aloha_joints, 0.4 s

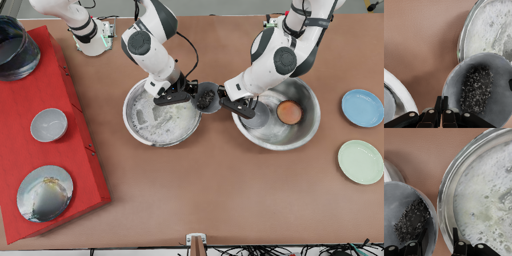R joints 36 15 10 -110 19 138 33, 433 -11 228, -2 35 -94, 0 -94 -35, 36. L joints -53 11 19 -114 -28 125 3, 462 129 228, -13 -32 -94, -34 -88 34, 5. Camera 850 1 1046, -33 0 -95, 2 100 -1
[-0.920, 0.194, 0.332, -1.986, -0.491, 2.183, 0.059, 0.06, 0.633, 0.264, 0.171, -1.928, 0.335, 2.412, 0.575, 0.41]

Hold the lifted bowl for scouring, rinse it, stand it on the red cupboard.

[-0.920, 0.194, 0.332, -1.986, -0.491, 2.182, 0.059, 0.00, 0.631, 0.297, 0.177, -1.894, 0.336, 2.413, 0.569, 0.41]
